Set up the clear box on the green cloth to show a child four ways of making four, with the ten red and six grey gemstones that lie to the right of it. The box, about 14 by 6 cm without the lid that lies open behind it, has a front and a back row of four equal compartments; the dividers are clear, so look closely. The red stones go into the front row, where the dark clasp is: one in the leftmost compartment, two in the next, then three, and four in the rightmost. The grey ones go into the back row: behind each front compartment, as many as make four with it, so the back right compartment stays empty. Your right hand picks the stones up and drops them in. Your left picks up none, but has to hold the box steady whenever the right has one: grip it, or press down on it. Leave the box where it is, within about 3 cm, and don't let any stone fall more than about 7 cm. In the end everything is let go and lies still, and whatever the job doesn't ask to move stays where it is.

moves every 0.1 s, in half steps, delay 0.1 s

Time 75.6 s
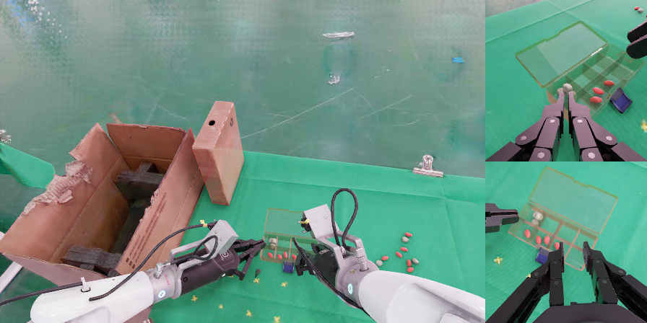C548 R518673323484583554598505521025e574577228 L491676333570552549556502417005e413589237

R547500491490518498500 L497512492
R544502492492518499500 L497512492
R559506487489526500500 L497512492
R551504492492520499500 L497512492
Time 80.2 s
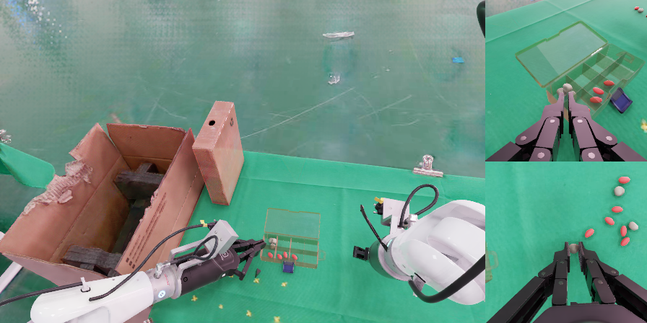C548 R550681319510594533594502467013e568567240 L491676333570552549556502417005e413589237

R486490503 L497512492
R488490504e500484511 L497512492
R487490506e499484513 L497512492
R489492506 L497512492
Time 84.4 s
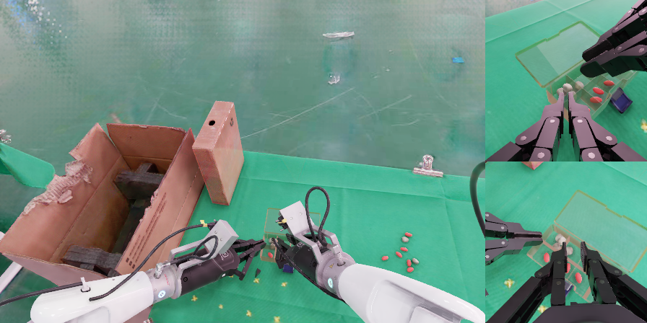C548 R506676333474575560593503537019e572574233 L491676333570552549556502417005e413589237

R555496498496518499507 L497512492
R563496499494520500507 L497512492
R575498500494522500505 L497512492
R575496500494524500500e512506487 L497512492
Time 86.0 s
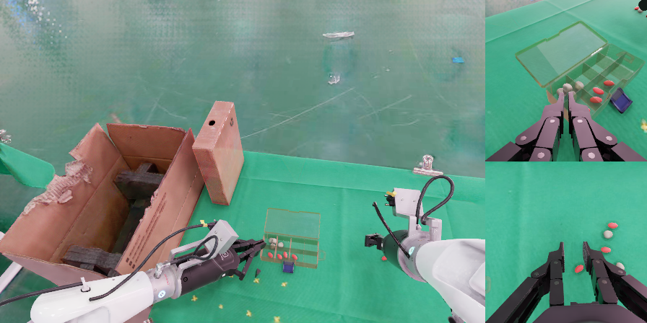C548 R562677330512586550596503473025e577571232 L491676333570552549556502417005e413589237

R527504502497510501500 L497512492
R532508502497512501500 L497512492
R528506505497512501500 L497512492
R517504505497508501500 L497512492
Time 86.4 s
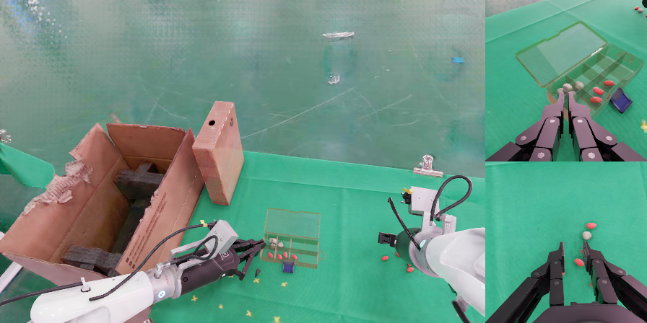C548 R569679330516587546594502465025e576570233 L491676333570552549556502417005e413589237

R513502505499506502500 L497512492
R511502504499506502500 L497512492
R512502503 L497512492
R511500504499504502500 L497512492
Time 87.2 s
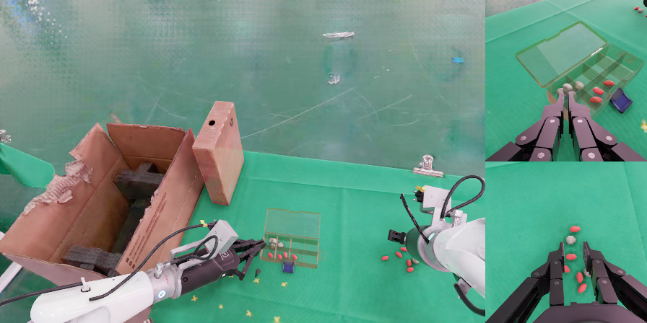C548 R574681330518588544592501460025e575569235 L491676333570552549556502417005e413589237

R497498503e499492508 L497512492
L497512492
L497512492
L497512492
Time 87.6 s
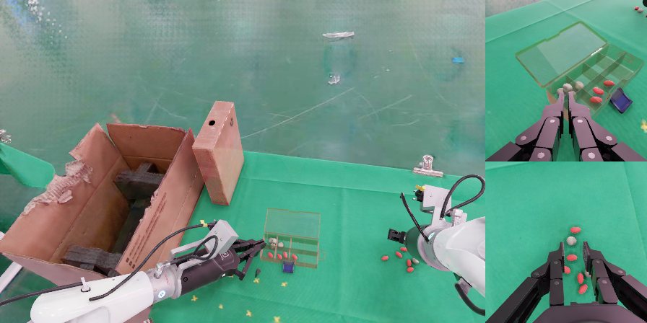C548 R574680330517588544592502460025e575568235 L491676333570552549556502417005e413589237

L497512492
L497512492
R501514509 L497512492
R502528516 L497512492
R501528513 L497512492
R498522510 L497512492
R500514506 L497512492
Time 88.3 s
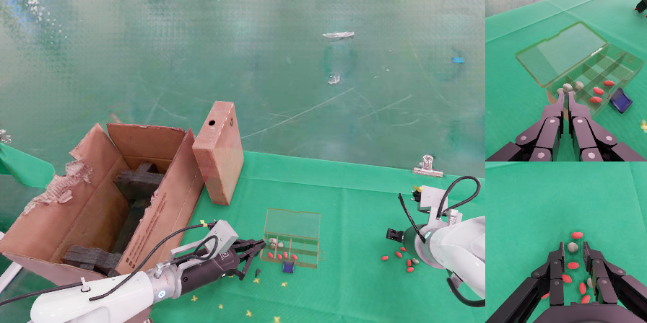C548 R575685333517588544592502460025e572569237 L491676333570552549556502417005e413589237

R499510504 L497512492
R499506502500502500476 L497512492
R497502501500502500476 L497512492
R496502499500500500487 L497512492
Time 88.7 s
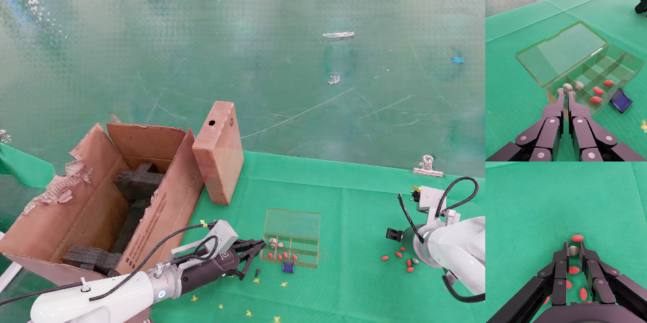C548 R575686334518588545591502460013e570569237 L491676333570552549556502417005e413589237

R501502498498500499488 L497512492
R501502498498500499488 L497512492
R501502498500500500488 L497512492
R493484497 L497512492
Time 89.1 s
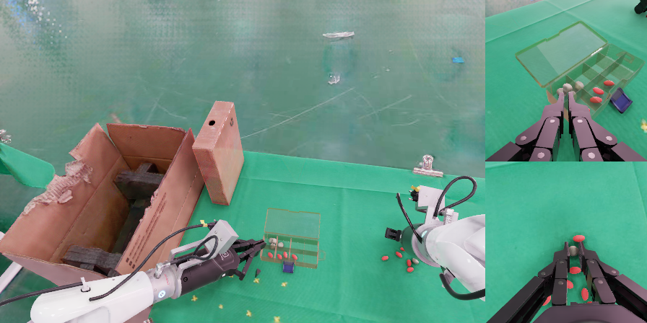C548 R574686334518588544592502460013e570569238 L491676333570552549556502417005e413589237

R484466496 L497512492
R483468500 L497512492
R487482499 L497512492
R491492496 L497512492
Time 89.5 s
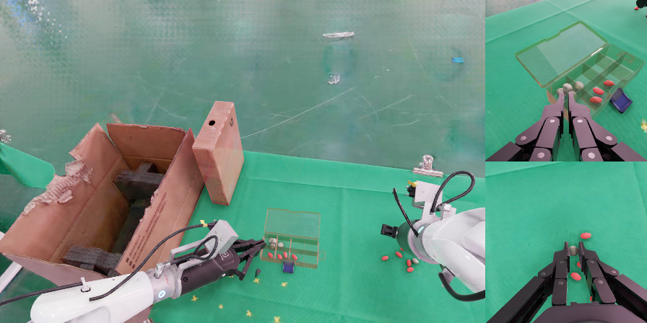C548 R571681333517588544591502460013e571568238 L491676333570552549556502417005e413589237

R487492499 L497512492
R487492499e498488510 L497512492
R487492499e498486510 L497512492
R487492499 L497512492
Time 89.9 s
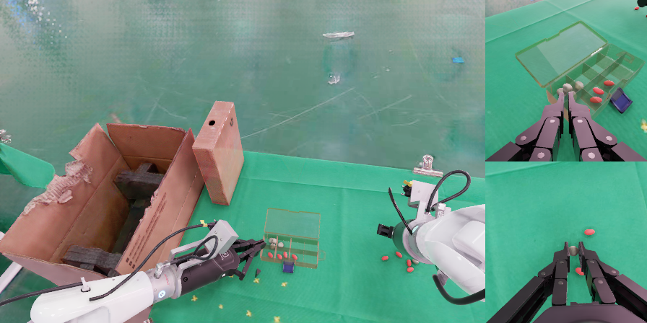C548 R568679333518588544592502460013e571566239 L491676333570552549556502417005e413589237

R494494500 L497512492
R497498501 L497512492
L497512492
L497512492
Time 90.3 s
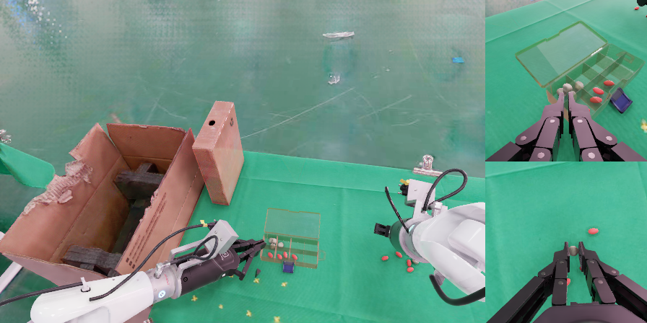C548 R567679333518588544592502460013e572566239 L491676333570552549556502417005e413589237

L497512492
L497512492
L497512492
L497512492
L497512492
R481492499502492501490 L497512492
R461486500502484501490 L497512492
R444488499504476500490 L497512492
R434492497504472500490 L497512492
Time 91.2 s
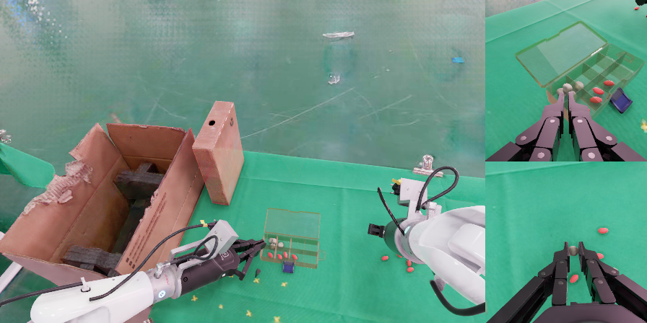C548 R560676334513587548595503470013e573566238 L491676333570552549556502417005e413589237

R450496497504480501490 L497512492
R448496501504480501490 L497512492
R437496501504474500490 L497512492
R444496499504480501490 L497512492
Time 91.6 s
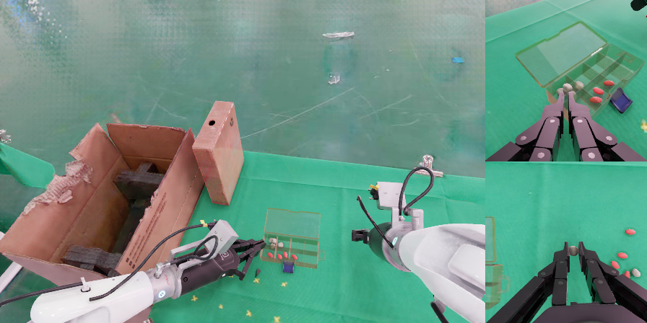C548 R546675333503585552599503489013e575567236 L491676333570552549556502417005e413589237

R446498500506480502490 L497512492
R438498499506474500490 L497512492
R445498497504478501490 L497512492
R445498502504480501490 L497512492
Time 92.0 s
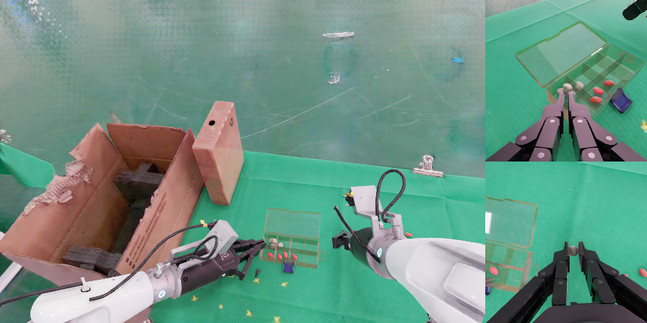C548 R536675333495584554600504504013e576568235 L491676333570552549556502417005e413589237

R437498501504474501490 L497512492
R442498498504480501490 L497512492
R446498500506482502490 L497512492
R431500500506474502490 L497512492
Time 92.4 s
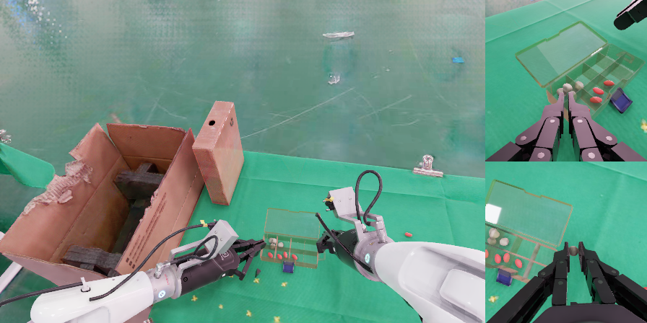C548 R523675333485582555597503523013e575567236 L491676333570552549556502417005e413589237

R442502498503478503490 L497512492
R444500501504480501490 L497512492
R435502502504476500490 L497512492
R440500499503480503490 L497512492
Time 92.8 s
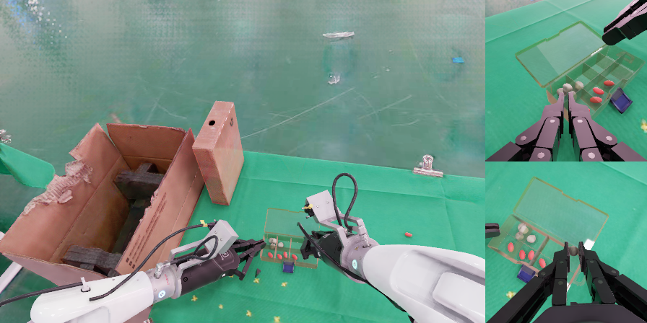C548 R512675333476581554593502538013e574567237 L491676333570552549556502417005e413589237

R450502501503482503490 L497512492
R452508502504480501490e483506506 L497512492
R454508501503486503490e481508503 L497512492
R468508500500494504490 L497512492
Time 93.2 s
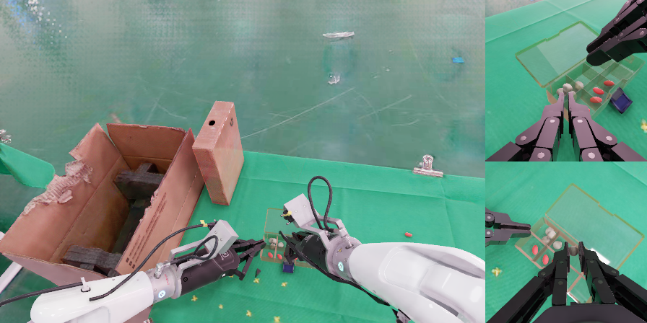C548 R502676333468579553587502549013e570567239 L491676333570552549556502417005e413589237

R485508500502494501490 L497512492
R493504501 L497512492
R497500501499500502514 L497512492
R496500499499500502506 L497512492
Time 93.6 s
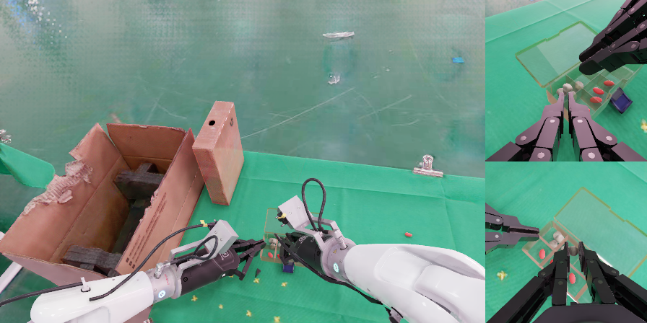C548 R501678333467579552585502552018e569567239 L491676333570552549556502417005e413589237

R496490500 L497512492
R498484499 L497512492
R527484496496510500500 L497512492
R558486491492522499500 L497512492
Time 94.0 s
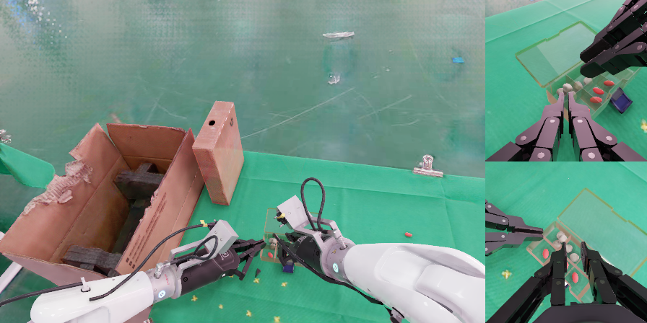C548 R504675332469580552588504547019e571566238 L491676333570552549556502417005e413589237

R572492486491524496513 L497512492
R572496486491524496513 L497512492
R554498489493518497509 L497512492
R554496489493518497500 L497512492
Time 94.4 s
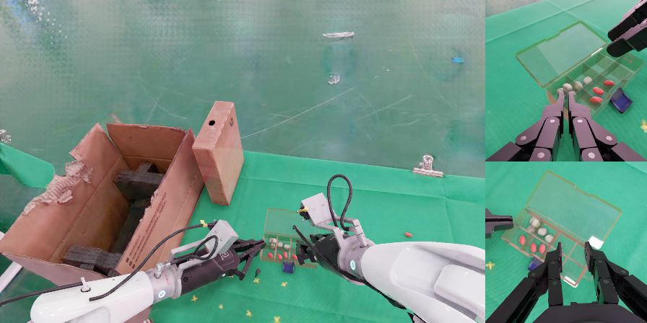C548 R516675329478583551594504534031e575566237 L491676333570552549556502417005e413589237

R562496486492524499500e513504488 L497512492
R555498492494520500500e511506489 L497512492
R555502488492520499500 L497512492
R562502484490524498500 L497512492
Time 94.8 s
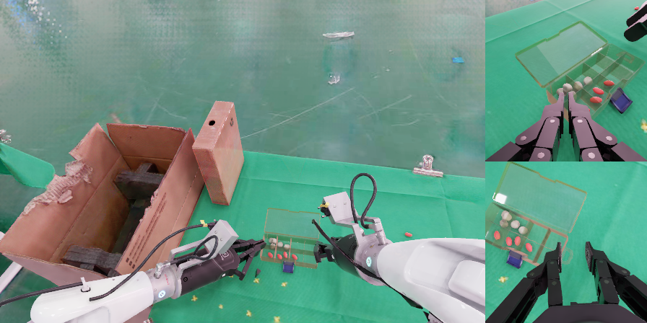C548 R527675327486586549598505519032e577565236 L491676333570552549556502417005e413589237

R552500489492518499500 L497512492
R552500489492518499500 L497512492
R562502486491524501500 L497512492
R556504488494520500500 L497512492
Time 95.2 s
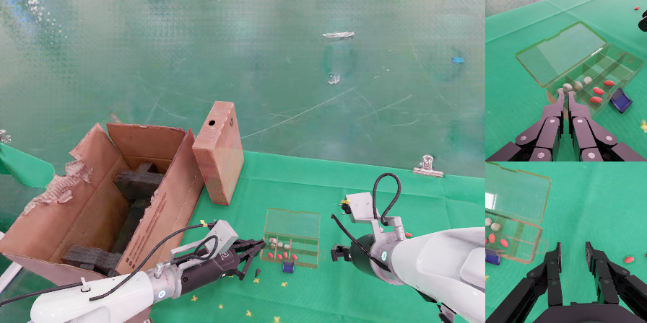C548 R540676324495590544600504502032e579564236 L491676333570552549556502417005e413589237

R552504489492520499493 L497512492
R552504489492522499493 L497512492
R549504492494520500495 L497512492
R526504493496510500500 L497512492
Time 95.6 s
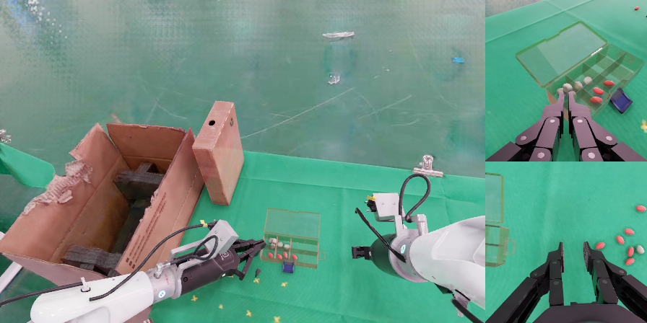C548 R550677321502592539599503488025e579563237 L491676333570552549556502417005e413589237

R520504497496510500500 L497512492
R521508496496512500500 L497512492
R520508497496510500500 L497512492
R516506498497508501500 L497512492
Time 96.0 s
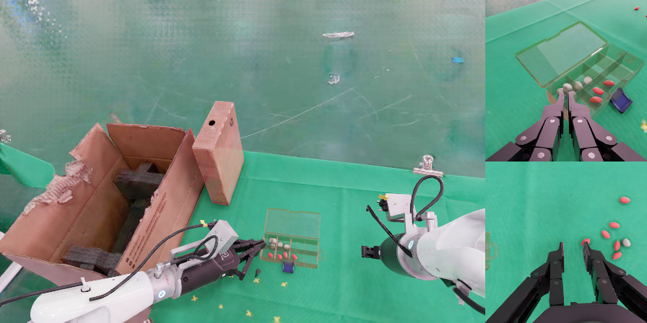C548 R555678321505593537598502482025e578562238 L491676333570552549556502417005e413589237

R512504498497506501500 L497512492
R512504498498506499500 L497512492
R512504498498506499500 L497512492
R509504499497506501500 L497512492
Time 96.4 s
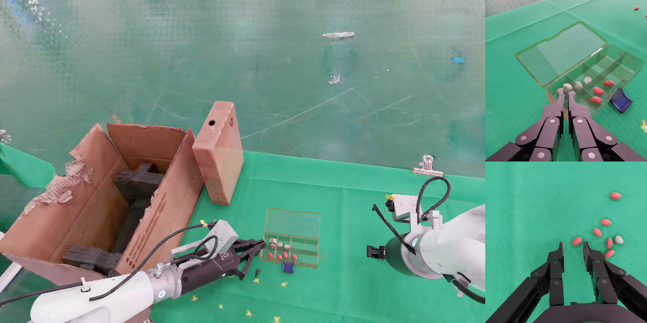C548 R558680320507594535597501478025e577562238 L491676333570552549556502417005e413589237

R510504497497506501500 L497512492
L497512492
L497512492
L497512492
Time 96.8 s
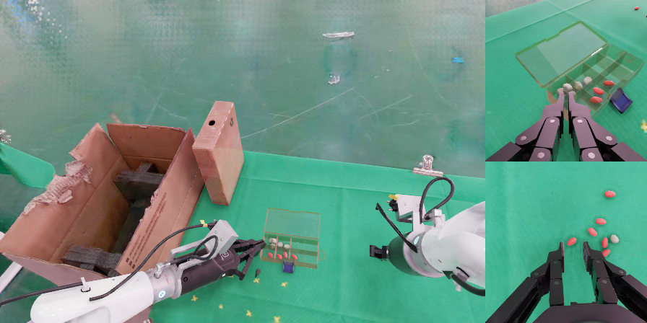C548 R559680320507594534597501476025e576563239 L491676333570552549556502417005e413589237

L497512492
L497512492
L497512492
L497512492
L497512492
R502516505 L497512492
R504532512 L497512492
R500530511 L497512492
R496522509 L497512492
R497514507 L497512492
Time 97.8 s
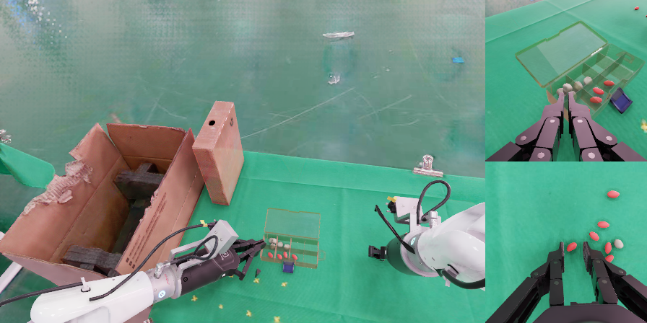C548 R560686322507594533597501476025e573564239 L491676333570552549556502417005e413589237

R498510506 L497512492
R496504505502500501475 L497512492
R497502501502500501475 L497512492
R498502499500498500487 L497512492
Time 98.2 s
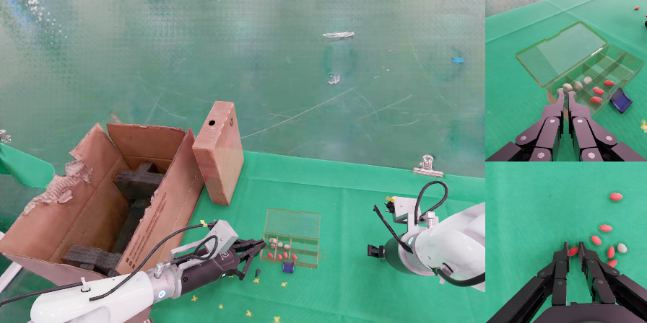C548 R559686323507594534597502475012e572564240 L491676333570552549556502417005e413589237

R501502498500498500490 L497512492
R501502498500500500490 L497512492
R501502498500500500490 L497512492
R492484499 L497512492
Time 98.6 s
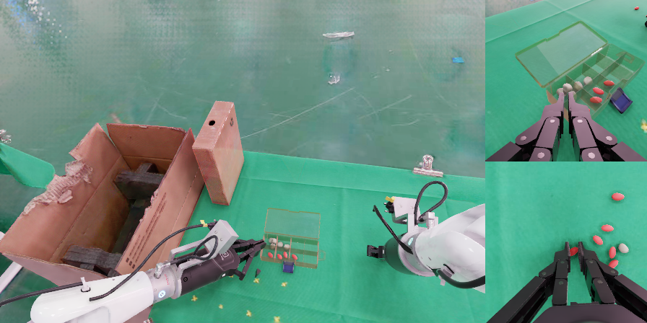C548 R559686322507594534597502475012e573564240 L491676333570552549556502417005e413589237

R485466500 L497512492
R483468504 L497512492
R488482504 L497512492
R488490502 L497512492
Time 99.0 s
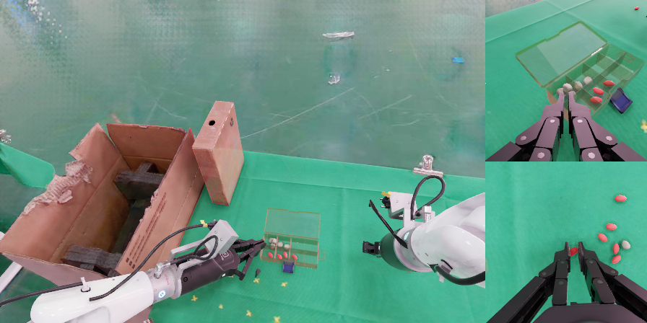C548 R555681323507594534597502475012e573562241 L491676333570552549556502417005e413589237

R488490504 L497512492
R488492502 L497512492
R488492502 L497512492
R488492504 L497512492
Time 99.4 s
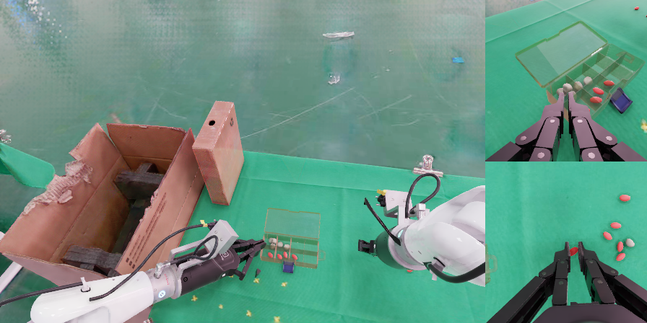C548 R553680323507594534597502475012e572562241 L491676333570552549556502417005e413589237

R492494503 L497512492
L497512492
L497512492
L497512492
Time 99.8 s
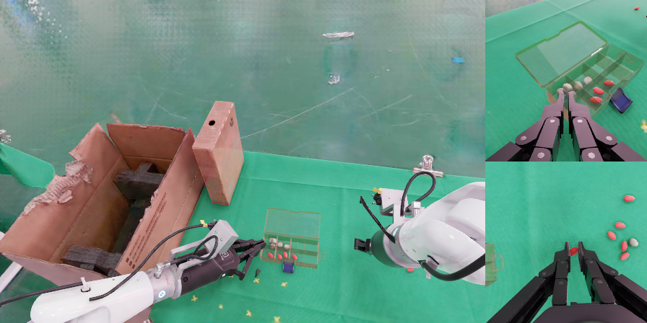C548 R552679323507594534597502476012e572562242 L491676333570552549556502417005e413589237

L497512492
L497512492
L497512492
L497512492
L497512492
R478492500503492499490 L497512492
R457484500506484500490 L497512492
R440486499510480502490 L497512492
R439494497511478500490 L497512492
R442496498509480499490 L497512492
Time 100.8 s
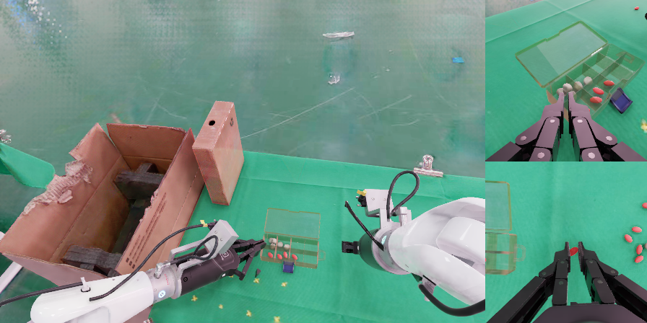C548 R540676323502591541599503490012e573563240 L491676333570552549556502417005e413589237

R439496501509480499490 L497512492
R433498501511478500490 L497512492
R434500499510480502490 L497512492
R437502501510480502490 L497512492
